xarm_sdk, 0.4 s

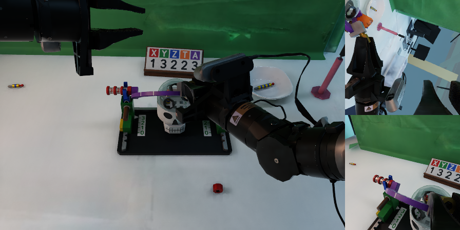R 412 -12 176, 82 51 -26, 52 -85 -6, 16. L 387 86 323, 46 -85 -26, 43 -5 90, 21. Camera 17 30 537, 67 -1 -75, 1 -100 3
right.set_servo_cartesian([412.3, -11.9, 175.9, -167.5, -74.3, 19.2])
right.set_gripper_position(135)
left.set_servo_cartesian([386.5, 86.0, 322.6, 106.3, 19.9, 34.1])
left.set_gripper_position(178)

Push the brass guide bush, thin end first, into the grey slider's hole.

right.set_servo_cartesian([415.4, -8.5, 171.4, -166.4, -74.9, 18.7])
right.set_gripper_position(110)
left.set_servo_cartesian([386.5, 85.7, 322.7, 106.3, 19.8, 34.1])
left.set_gripper_position(180)
